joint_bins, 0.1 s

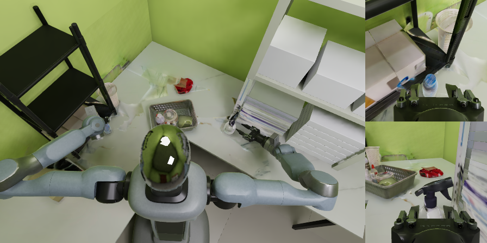R joints 15 1 -88 86 77 31 -38, 459 -384 123, 66 67 -34, 71 -70 0, 49. L joints 34 9 8 -130 -135 13 -60, 414 424 185, 52 24 -82, 42 -91 0, 54. Camera -179 -41 1287, 49 0 -87, 5 -100 2

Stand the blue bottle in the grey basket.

128 128 128 128 128 128 128 119 130 123 129 132 132 129 128 133
